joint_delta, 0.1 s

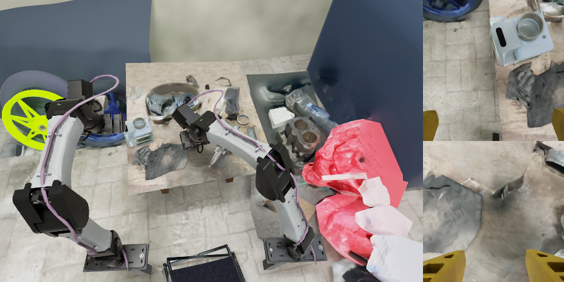R joints 46 126 116 -57 13 27, 387 38 138, 43 13 -89, 29 -96 0, 48. L joints 5 93 94 -64 0 0, 385 343 238, 46 4 -89, 8 -100 0, 90. Camera -130 0 903, 56 -3 -83, -4 -100 1

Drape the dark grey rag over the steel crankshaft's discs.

R511539503540515514499 L500505501497500499501
